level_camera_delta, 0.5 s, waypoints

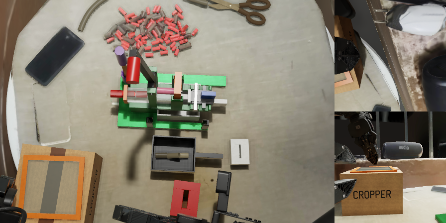R -88 884 -17, -96 12 24, 12 99 0, 30. L -314 871 37, -19 92 35, 32 -28 90, 0. Camera 1005, 0 98 21, 100 0 0

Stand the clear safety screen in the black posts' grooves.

R449507507498503504501 L510502500
